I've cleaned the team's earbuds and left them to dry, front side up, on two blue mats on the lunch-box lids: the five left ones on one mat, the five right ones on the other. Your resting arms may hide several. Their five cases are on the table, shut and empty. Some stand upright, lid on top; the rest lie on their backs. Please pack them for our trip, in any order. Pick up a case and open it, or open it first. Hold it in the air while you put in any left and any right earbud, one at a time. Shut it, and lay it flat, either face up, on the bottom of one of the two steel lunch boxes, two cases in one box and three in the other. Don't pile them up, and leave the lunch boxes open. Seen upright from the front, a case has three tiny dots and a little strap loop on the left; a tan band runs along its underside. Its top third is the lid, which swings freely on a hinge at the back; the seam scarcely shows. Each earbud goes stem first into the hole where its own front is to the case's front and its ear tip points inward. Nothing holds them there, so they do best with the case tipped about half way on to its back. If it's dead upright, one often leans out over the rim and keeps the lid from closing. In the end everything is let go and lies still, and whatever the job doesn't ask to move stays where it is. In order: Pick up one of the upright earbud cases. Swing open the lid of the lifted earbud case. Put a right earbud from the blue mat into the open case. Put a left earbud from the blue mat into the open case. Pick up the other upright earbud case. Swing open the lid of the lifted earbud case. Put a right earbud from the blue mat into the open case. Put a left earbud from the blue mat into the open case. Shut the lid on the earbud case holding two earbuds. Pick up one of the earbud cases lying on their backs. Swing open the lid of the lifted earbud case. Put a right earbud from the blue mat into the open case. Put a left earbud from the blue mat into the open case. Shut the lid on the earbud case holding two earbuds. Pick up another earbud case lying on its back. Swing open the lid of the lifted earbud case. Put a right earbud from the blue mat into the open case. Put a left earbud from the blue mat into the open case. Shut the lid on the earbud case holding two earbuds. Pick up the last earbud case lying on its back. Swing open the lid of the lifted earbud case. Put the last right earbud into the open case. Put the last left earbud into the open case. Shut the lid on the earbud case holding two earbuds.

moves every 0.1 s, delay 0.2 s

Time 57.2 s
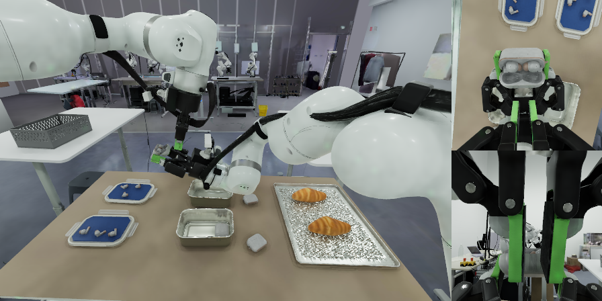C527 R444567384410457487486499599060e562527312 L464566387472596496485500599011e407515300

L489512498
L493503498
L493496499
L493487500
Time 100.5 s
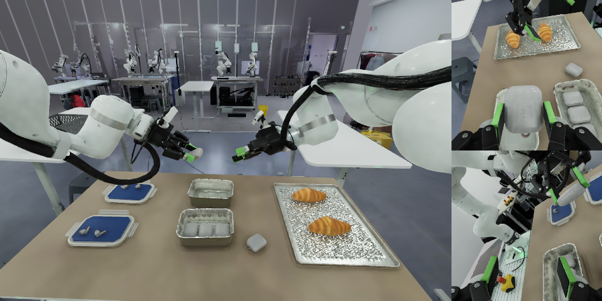C527 R502575390408515465485570569076e580517305 L472581407588548500493513401048e393511295

R435489497482499523500 L455466463509508481490
R435488496483498523500 L468467465506505488490
R435489496483497523500 L479469467503502494490
R451493496487497518500 L495480480
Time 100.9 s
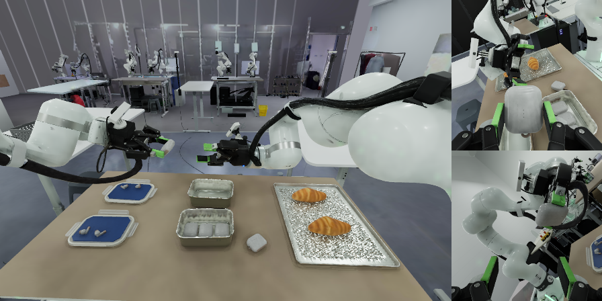C527 R474569387410473466458576549076e571525315 L453567392597522492486530406048e389508285

R466496498491498513500 L498491490
R489496502497500505500
R498498502
R502501502 L501497500
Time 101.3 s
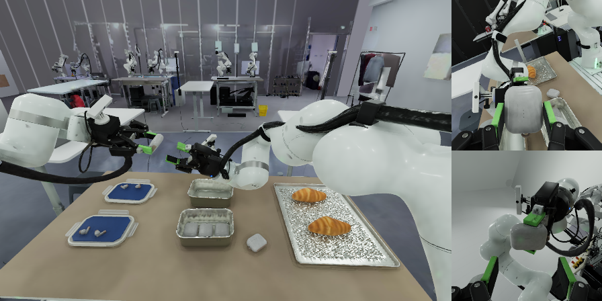C527 R455567385421447470439571535076e562534322 L450561385598519492486532406048e390507276

L501497500
R499502498
hold
hold
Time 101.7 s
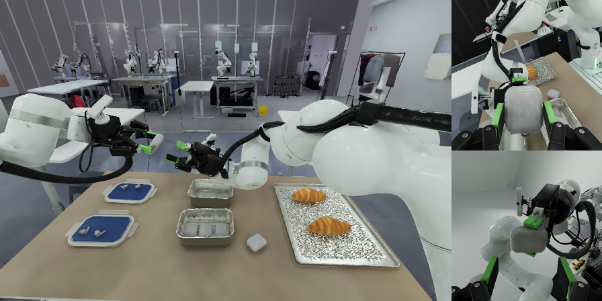C527 R455566385420447470440571535076e562534322 L450560385598519492486532406048e389507277

hold
R492495496
R483490492500499501500
R475485489
R474485489
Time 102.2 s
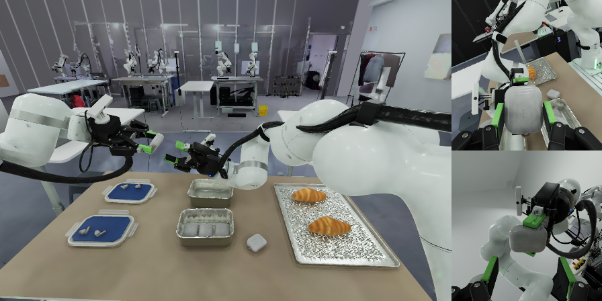C527 R454565384421447470439571535076e562534321 L450560385598519491486532406048e389507277

R482488493
R487490495
R494496500
R497498501
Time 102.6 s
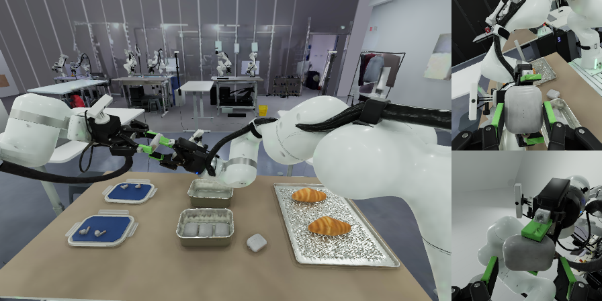C527 R445560380421447469439571535076e560533319 L450560385598519491486532406048e389507277

R499499501499500501460
R499499501499500501460
R500500500499500501460
R500499501500500500460
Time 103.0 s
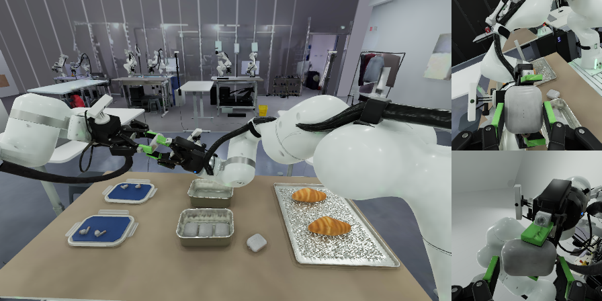C527 R444559380421447469439571535068e559533319 L450560385598519491486532406048e389507277

R500499501500500500460 L497498499500500500514
R500499501500500500460 L494496499500500500513
R500500500500500500460 L485489498499501502513
L477483498499502504509
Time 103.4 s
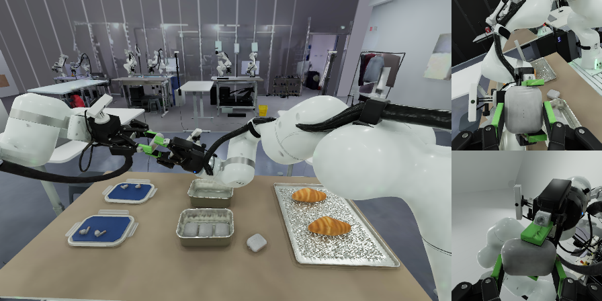C527 R444559380421446469438571534061e559533319 L450560385598519491486532406050e389507277

L487487504497506517500
L501497510495509529500
L512498517495511534474
L508499518495511533474
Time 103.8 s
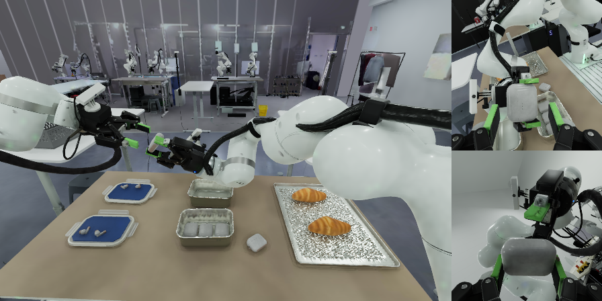C527 R444559380421446469438571534061e559533319 L444555385593533485476525406061e389507278

L505504514496509526477
L508504510497506519486
L508506504498503509494
L504504503500501503500
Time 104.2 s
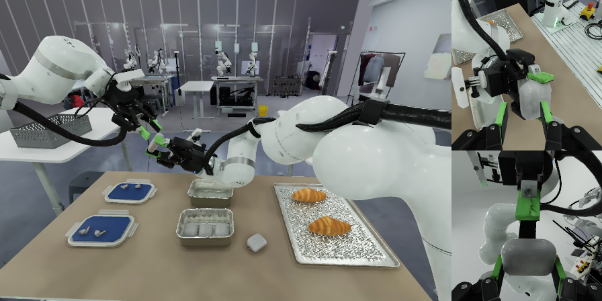C527 R444559380421446469438571534061e559533319 L447555390571565471457506410041e390510290

L504502506
L506502510
L509503512
L510504510
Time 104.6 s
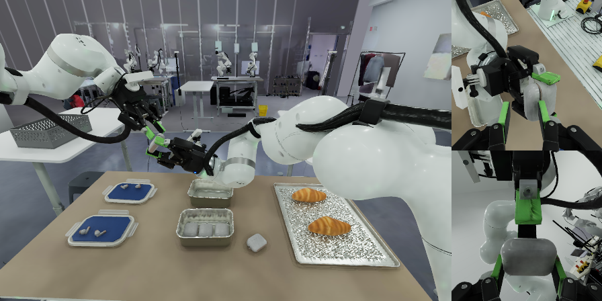C527 R444559380421446469438571534061e559533319 L450557392565570469455502411035e390511295

L510506506
R501502501 L508505505
R501502500 L503503507500499501500
L499500510
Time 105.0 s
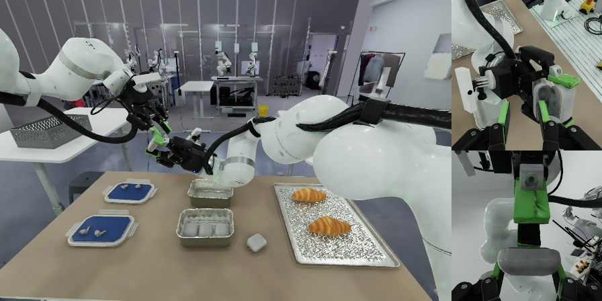C527 R443559380421447469438571535061e559533319 L454558396565569468455502411035e391513299

L474500511496491508500
L450502510491484516500
R501501501501501500490 L439513514490479520500
L445524519489476522500
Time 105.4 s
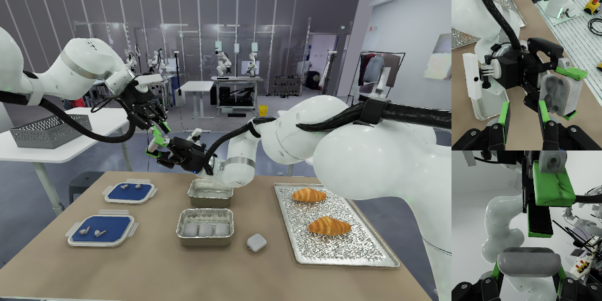C527 R444559380421446469438571534061e559533319 L451559399563571470460497408035e391513301

R501504502511509502490 L455540526491473522500
R501508503522518503490 L458543529492472522500
R501510504526522502490 L463546529494471521500
R502509503526522502490 L467549530495470520500
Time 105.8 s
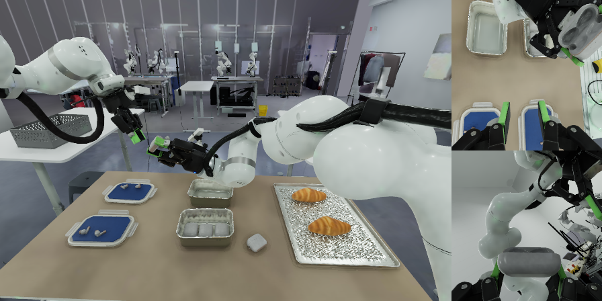C527 R444560381420448471441564548061e560532318 L425571408546586479506473404035e388514304

R502509503527521503490 L471553530497469519500
R502510504527522503490 L472555528498469519500
R502510505527522503490 L475556527500469518500
R502509503526522503490 L478557526502469517500
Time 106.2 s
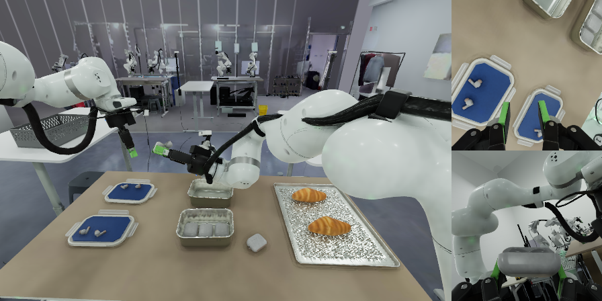C527 R445564383414454478460534585061e561529315 L411593420527596488555474421035e389517309

R501506502519516502490 L481559522504471515500
R501505502512511501490 L483561519504474513500
R501501501506505500490 L489550513503484508500
L493538510502493505500
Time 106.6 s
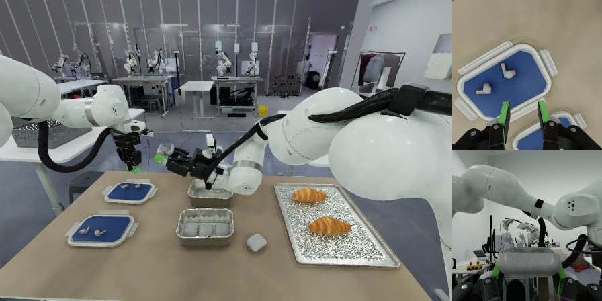C527 R446567385411456487484503599061e561527312 L402617430507600498588492454035e392521316

L497515504501497502500
L498503501
L499497500
L499498499
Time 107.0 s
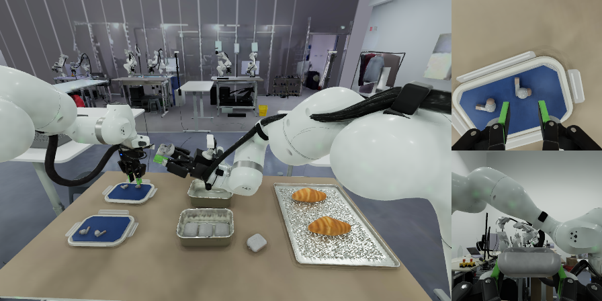C527 R446567385411457488487500599060e561527312 L399631433501600500593499464035e393525321

hold
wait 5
L500510500
L500521500
L500524501
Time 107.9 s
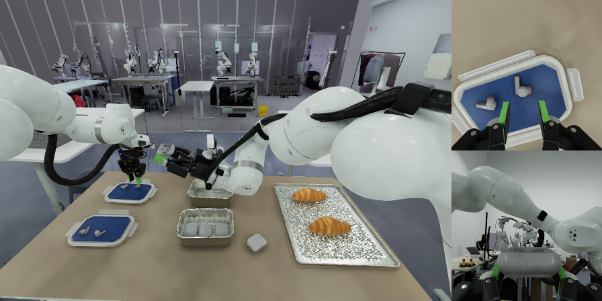C527 R446567385411457488487500599060e561526312 L399630433501600500593499464035e393525320

L501518502
L501506502
hold
L501501501501500499464
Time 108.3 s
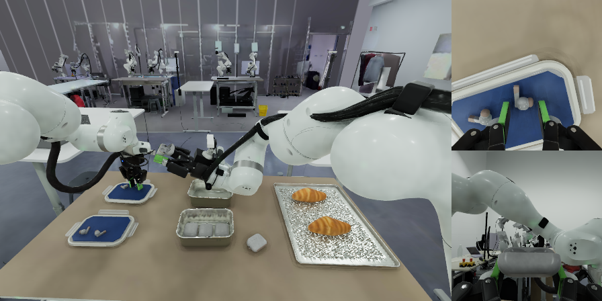C527 R446567385411457488487500599060e561526312 L399638433501600500593499464035e394527322

L501501501501500499464
L501499500500500499467
L500497500500499500475
L502475497500494498476
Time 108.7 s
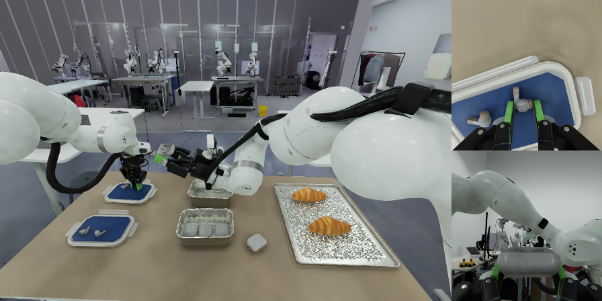C527 R446567385411457488487500599060e561526312 L399639433501600501593499464024e393526322

L504454495500489495476
L508437486499479490490
L512438481498470486490
L517445475496466484490
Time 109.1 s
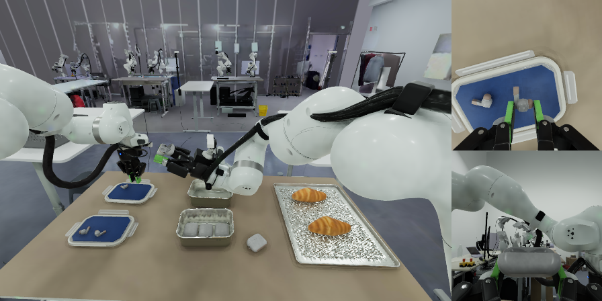C527 R446567385411457488487500599060e561526312 L401625432507600502597494477023e393522317

L521445471495464483490
L524446467492464483490
L525448465491465483490
L528452465488467482490
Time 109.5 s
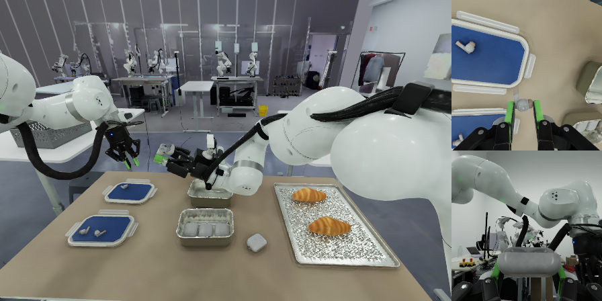C527 R446567385411457488487500599060e561526312 L408601421528596505592472529023e390514302

L530453464486467482490
L533455463484468482490
L535456463483469482490
L539460463480470481490
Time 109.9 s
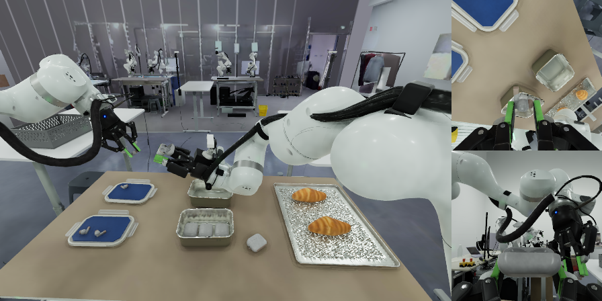C527 R446567385411457488487500599060e561526312 L421579407549587507556462574023e388508284

L541462464479471481490
L547468468479475482490
L552473470479477483490
L554487480484484488490
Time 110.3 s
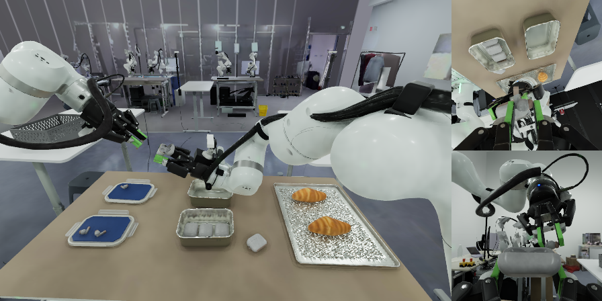C527 R446567385411457488487500599060e561526312 L437562392568573509508480598023e387507268

L554495488491490492490
L532499496496495496490
L509500500
L494499501
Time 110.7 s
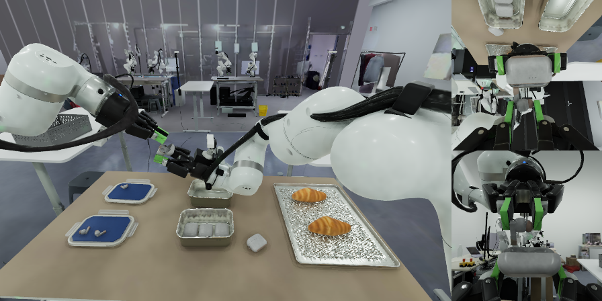C527 R446567385411457488487500599060e561526312 L459556384577563510487500599023e387508259

hold
hold
hold
hold
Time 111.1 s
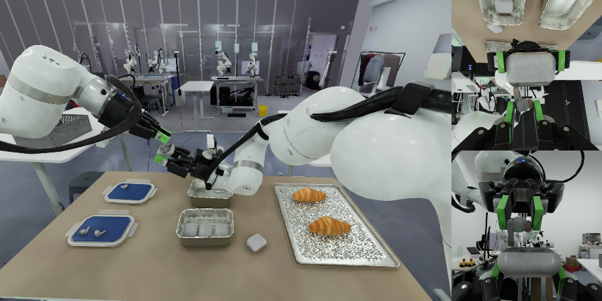C527 R446567385411457488487500599060e561526312 L459556384577563511486501599023e388508259

L501504500
L502508500
L500510499
L497508500
L498506498
L500505496
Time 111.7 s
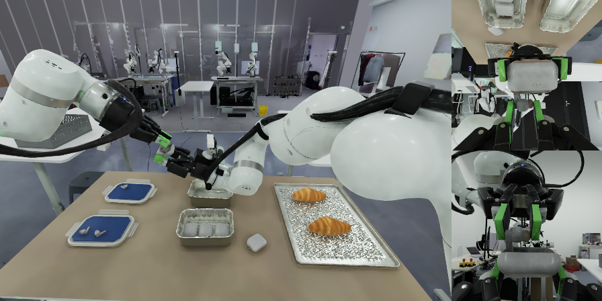C527 R446567385411457488487500599060e561526312 L460559384577563510486501599023e388508259

L500505496
L497505498
L496505500
L496504501
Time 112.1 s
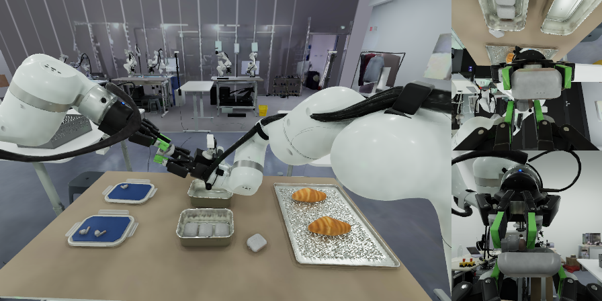C527 R446567385411457488487500599060e561526312 L459561382577563511486501599023e387508258

L498502501500500499514
L499500501500500499506
L496495500500500499506
L493491500
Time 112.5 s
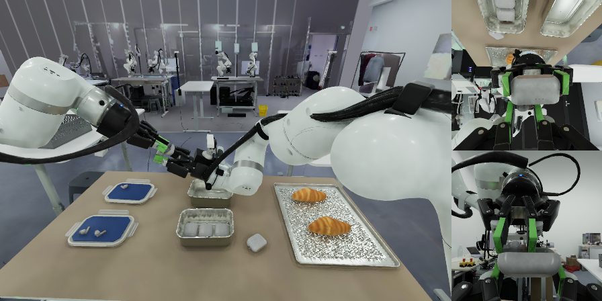C527 R446567385411457488487500599060e561526312 L457563383577563511485501599026e387508258

L474488497504504503500
L458490493507507508500
L442501490512513514500
L438512489516518517500
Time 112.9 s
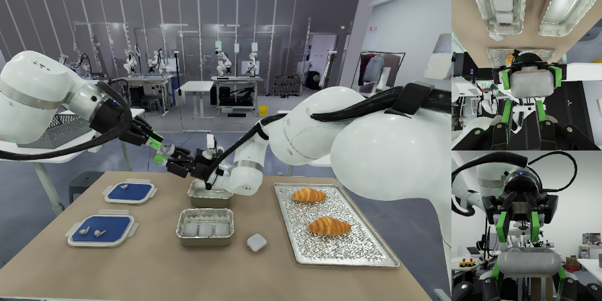C527 R446567385411457488487500599060e561526312 L451559382576565511489496599029e386508256

L440526490515521518500
L442533489515522519500
L447540489514524519506
L450543489513524519506
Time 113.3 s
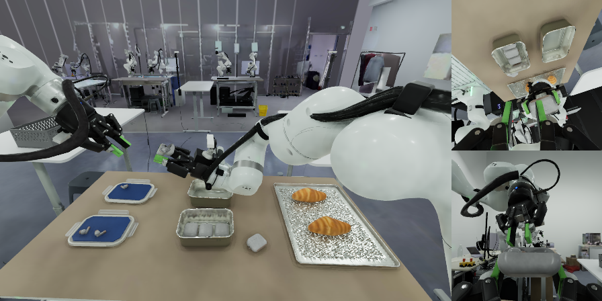C527 R446567385411457488487500599060e561526312 L425566378560580509519475595029e385509253

L452548491511525518505
L455550491510526518500
L458553491508527518500
L460554492507527518500
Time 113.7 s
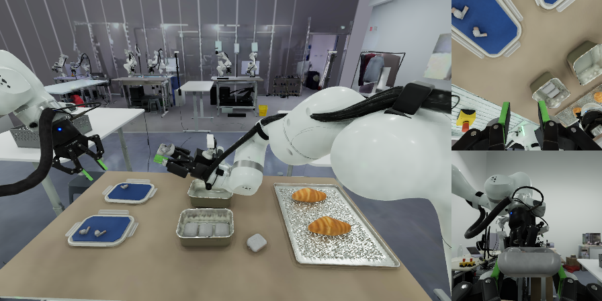C527 R446567385411457488487500599060e561526312 L406582374541591506555470578035e385509251

L464557493504527518500
L466559494503527517500
L473561496501523514500
L478562497501518511500
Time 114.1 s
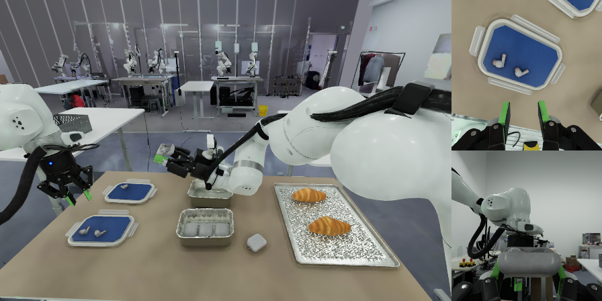C527 R446567385411457488487500599060e561526312 L387607369514599503590486541035e385509254

L486545498500510507500
L493527500501504503500
L497507500
L499503499
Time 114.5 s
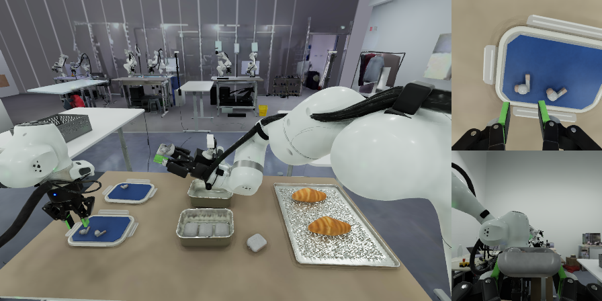C527 R446567385411457488487500599060e561526312 L380629368501600501598499520035e385507262

L499501500
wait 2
L500511500
L500521500
L500525500
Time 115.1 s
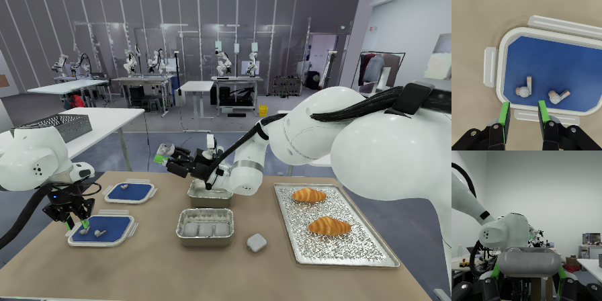C527 R446567385411457488487500599060e561526312 L379630368500600502598499519035e385507264

L500519501
L500507500
L500502500
L500500500499500499464
